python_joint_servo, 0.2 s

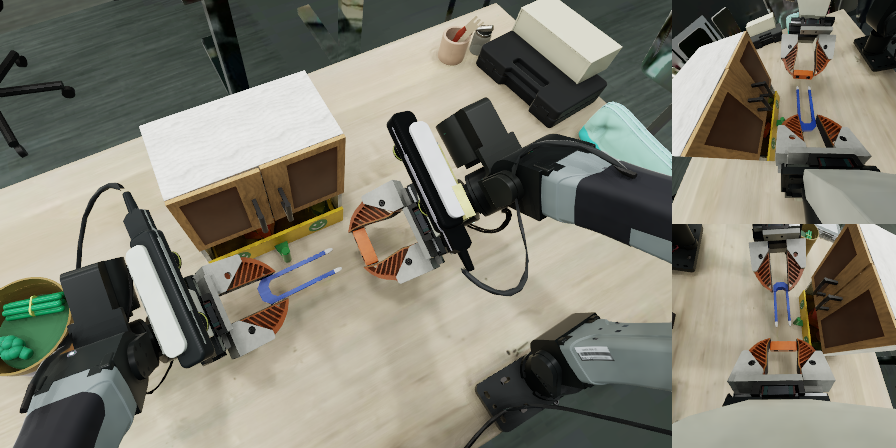R joints 2 75 42 -34 -49 -80, 262 -96 119, 22 76 -61, 96 -7 27, 53. L joints -7 84 40 -20 59 78, 267 57 115, 13 -87 -47, -96 0 -28, 36. Camera 66 58 659, 41 -21 -89, -46 -89 0
right.servo_j([0.041, 1.300, 0.734, -0.598, -0.851, -1.397])
right.gripper.move(0.053)
left.servo_j([-0.117, 1.466, 0.706, -0.347, 1.025, 1.358])
left.gripper.move(0.036)

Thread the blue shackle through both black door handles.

right.servo_j([0.048, 1.303, 0.740, -0.604, -0.861, -1.406])
right.gripper.move(0.039)
left.gripper.move(0.021)
